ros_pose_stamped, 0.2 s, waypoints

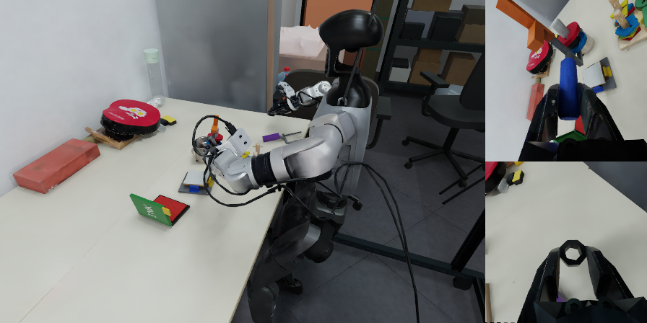R 261 -308 91, 80 -13 -58, -35 -89 -29, 28. L 295 194 193, 59 -71 -38, -59 -6 -81, 20. Camera -16 792 627, 28 -77 -57, -94 -35 0
right_pose: {position: {x: 0.2609, y: -0.3077, z: 0.0906}, orientation: {x: -0.860, y: 0.228, z: -0.455, w: 0.045}}
right_gripper: {position: 0.0282}
left_pose: {position: {x: 0.2950, y: 0.1935, z: 0.1928}, orientation: {x: -0.471, y: 0.683, z: -0.556, w: 0.049}}
left_gripper: {position: 0.0200}

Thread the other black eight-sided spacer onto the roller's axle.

right_pose: {position: {x: 0.2713, y: -0.2806, z: 0.1050}, orientation: {x: -0.864, y: 0.179, z: -0.460, w: 0.098}}
right_gripper: {position: 0.0071}
left_pose: {position: {x: 0.2949, y: 0.1936, z: 0.1927}, orientation: {x: -0.471, y: 0.684, z: -0.555, w: 0.049}}
left_gripper: {position: 0.0077}
